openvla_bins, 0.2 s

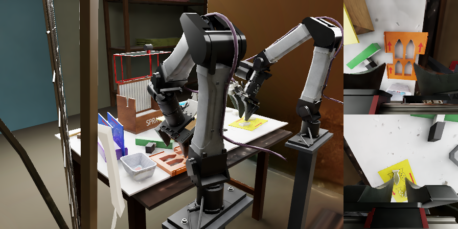R 310 8 1224, -46 88 11, -46 -34 82, 35. L 18 105 917, 32 71 62, 65 31 -69, 86. Camera 427, -1 -95 -31

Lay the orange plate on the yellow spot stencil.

128 128 128 128 128 128 105 128 128 128 128 128 128 255
